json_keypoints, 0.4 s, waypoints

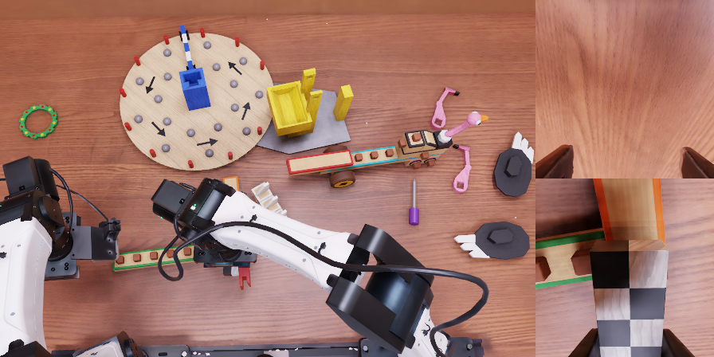R 182 74 73, -11 -5 -99, -3 -100 6, 29. L 187 368 98, -5 26 -97, -99 -11 3, 56. Camera 48 24 895, 32 -2 -95, -3 -100 1
{"right": {"points": [195.3, 80.5, 192.3, 183.0, 99.0, 71.8, 181.6, 49.6, 74.6]}, "left": {"points": [193.5, 337.7, 213.3, 149.2, 364.3, 98.6, 224.7, 372.4, 96.5]}}

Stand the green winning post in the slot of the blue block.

{"right": {"points": [193.8, 89.5, 191.7, 179.7, 95.6, 72.3, 180.6, 75.7, 72.8]}, "left": {"points": [193.5, 337.6, 213.2, 149.2, 364.0, 98.4, 224.7, 372.2, 96.3]}}
